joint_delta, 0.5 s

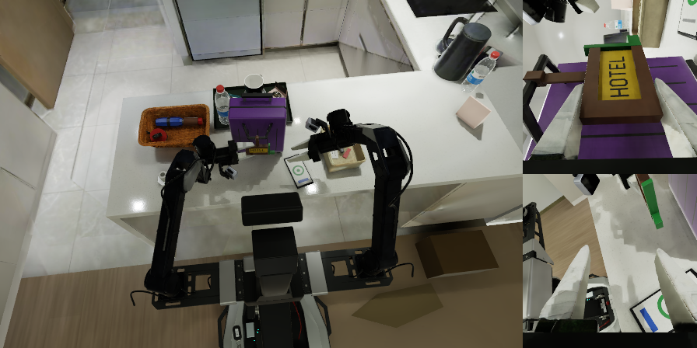R joints 8 123 -76 18 61 -39, 382 -117 181, 6 90 -43, 89 -25 -39, 59. L joints -19 150 -72 -77 -67 95, 442 28 139, 9 -100 0, 1 0 -100, 61. Camera -141 27 1065, 46 -3 -89, -10 -100 -2

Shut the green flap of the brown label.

R500497497502502498501 L501501498504500507525
